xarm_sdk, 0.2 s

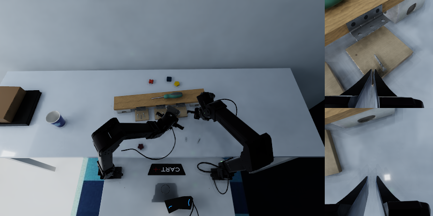R 298 -189 45, 34 9 -94, -10 -99 -13, 11. L 308 -53 21, 68 -44 -59, -55 -83 -2, 3. Camera -145 6 933, 49 1 -87, 1 -100 -1
right.set_servo_cartesian([298.0, -188.8, 44.5, -172.1, -18.8, -8.5])
right.set_gripper_position(109)
left.set_servo_cartesian([308.5, -52.9, 20.9, -178.0, -54.0, -35.3])
left.set_gripper_position(27)

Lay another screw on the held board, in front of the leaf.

right.set_servo_cartesian([277.3, -199.3, 44.3, -175.4, -21.4, -7.8])
right.set_gripper_position(121)
left.set_gripper_position(15)
